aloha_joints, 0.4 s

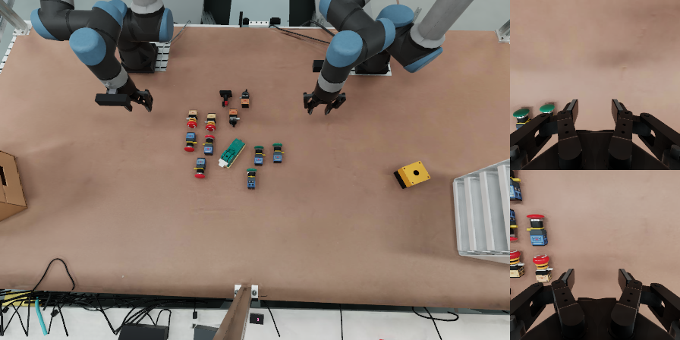R joints -181 -102 132 -120 -90 -1, 355 -401 171, 0 -1 -100, -1 -100 1, 61. L joints -236 -90 120 -120 -90 124, 358 238 170, 0 0 -100, 0 100 0, 47. Camera 835 35 937, -31 -2 -95, -2 100 -2
[-4.117, -1.575, 2.094, -2.090, -1.567, 2.170, 0.55, -3.166, -1.784, 2.300, -2.092, -1.573, -0.018, 0.72]

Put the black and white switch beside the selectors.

done
